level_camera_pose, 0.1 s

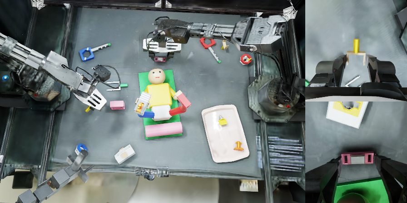R 45 893 453, 1 100 -1, 100 -1 -6, 46. L -225 850 235, 2 100 0, -80 2 60, 38. Camera 909, 1 96 28, 100 -1 0
R511723363501600499600499494046 L444713309502600500420502560038

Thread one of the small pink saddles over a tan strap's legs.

R511724364500600499600500494002 L444713309502600500420502560000
